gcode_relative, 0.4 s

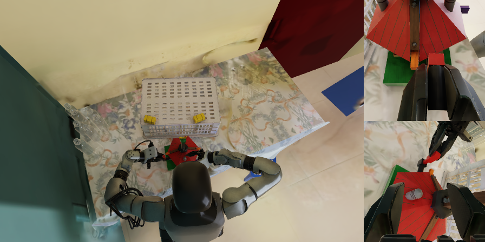R 216 -8 195, 12 82 -55, 77 28 58, 43. L 255 123 125, 9 -84 -53, -100 -10 -1, 14. Camera -43 47 1163, 43 -3 -90, -6 -100 0

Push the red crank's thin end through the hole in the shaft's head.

T1 G91 G1 X0.0 Y0.0 Z0.0 A0.0 B0.0 C0.0 S43.5
T2 G91 G1 X-0.2 Y0.1 Z-5.1 A0.0 B0.0 C0.0 S0.0
